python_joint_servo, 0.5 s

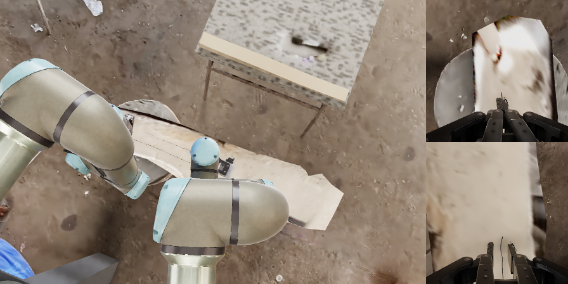R joints 109 -1 82 -170 -90 -68, 491 37 416, -4 0 -100, -100 3 4, 22. L joints 77 -2 99 -188 -91 76, 486 310 428, 0 0 -100, 100 4 0, 1. Camera 362 -41 1922, 14 6 -99, 37 -93 0
right.servo_j([1.903, -0.009, 1.434, -2.975, -1.563, -1.191])
right.gripper.move(0.022)
left.servo_j([1.349, -0.026, 1.732, -3.279, -1.581, 1.328])
left.gripper.move(0.001)

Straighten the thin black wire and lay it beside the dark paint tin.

right.servo_j([1.901, -0.002, 1.427, -2.970, -1.563, -1.188])
left.gripper.move(0.000)
